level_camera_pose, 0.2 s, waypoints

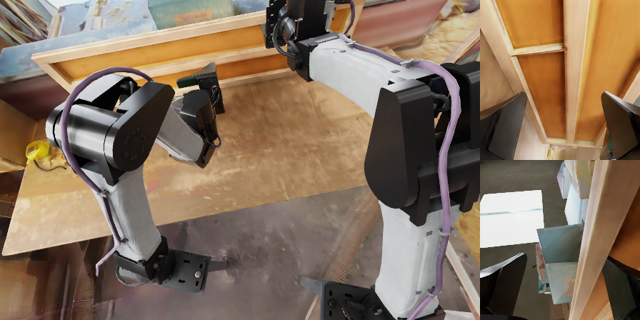R 32 323 562, -14 16 98, 2 99 -16, 87. L -119 462 472, -15 8 98, 0 -100 9, 86. Camera 560, -9 90 42, 100 9 0
R508581390486516598502599484087 L470615368485508598500400509086

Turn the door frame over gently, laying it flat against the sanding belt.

R507588391484524596503597477087 L469613370484503599501400503087
